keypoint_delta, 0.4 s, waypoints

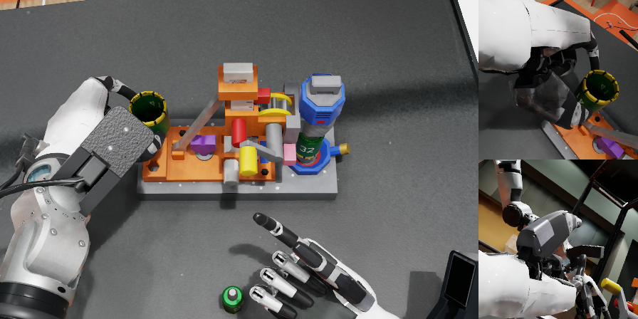R 36 573 172, -49 -84 24, -57 51 64, 49, tips 11 73 185, 0 137 184, -11 82 116, -28 85 117, -46 87 119. L -100 684 339, 61 71 35, 51 -1 -86, 40, tips 6 -74 186, -4 -132 181, -16 -83 118, -33 -83 117, -51 -87 118. Camera 769, 0 92 39, 100 0 0

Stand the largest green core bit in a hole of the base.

R500500500503497496496503504t500501500i500499500 L501505500479500533520500464t500500500
